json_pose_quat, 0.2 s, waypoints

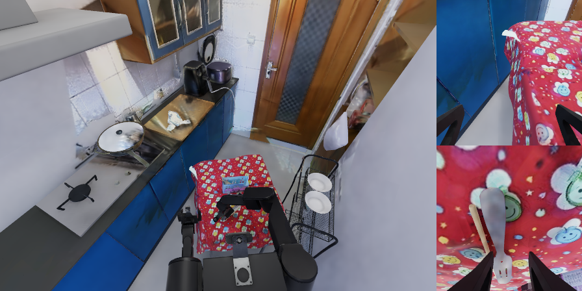R 443 -14 23, 23 -26 -94, 79 62 2, 38. L 438 241 97, 92 2 -39, 2 -100 0, 99. Camera -116 79 1253, 70 -4 -71, -7 -100 -1
{"right": {"position": [0.443, -0.014, 0.023], "rotation": [0.163, 0.432, 0.884, -0.067], "gripper": 0.038}, "left": {"position": [0.438, 0.241, 0.097], "rotation": [0.007, -0.835, -0.006, -0.551], "gripper": 0.099}}

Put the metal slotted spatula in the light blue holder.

{"right": {"position": [0.440, -0.014, 0.015], "rotation": [0.160, 0.434, 0.884, -0.073], "gripper": 0.039}, "left": {"position": [0.438, 0.241, 0.099], "rotation": [0.006, -0.835, -0.007, -0.551]}}
